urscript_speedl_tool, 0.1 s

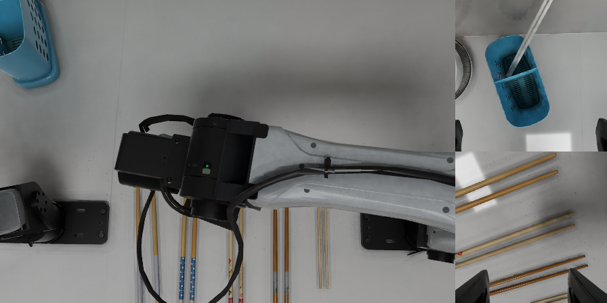R -10 595 56, 0 100 2, 35 -1 94, 57. L -341 417 286, 3 89 45, 100 -1 -4, 98. Camera 712, -1 98 18, 100 1 0

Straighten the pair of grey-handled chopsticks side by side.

speedl(in_tool([0.033, -0.106, 0.001, 0.01, 0.00, 0.73]), a=5) # right
rq_move(105) # right
speedl(in_tool([0.000, 0.000, 0.000, 0.00, 0.00, 0.00]), a=5) # left
rq_move(0) # left
